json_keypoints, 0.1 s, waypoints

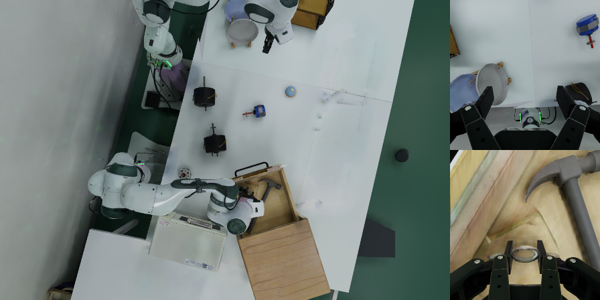R 651 -296 241, 15 32 -93, 88 -47 -2, 32. L 554 395 366, -5 2 -100, -6 -100 -1, 87. Camera 503 -193 1554, -1 5 -100, 97 25 0
{"right": {"points": [632.8, -334.4, 353.0, 628.1, -283.4, 241.4, 674.0, -308.0, 240.4]}, "left": {"points": [560.1, 392.7, 486.3, 551.2, 341.4, 365.7, 557.8, 448.1, 367.2]}}

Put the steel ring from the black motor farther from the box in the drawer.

{"right": {"points": [634.6, -332.4, 349.6, 644.6, -291.5, 236.8, 662.7, -300.7, 236.9]}}
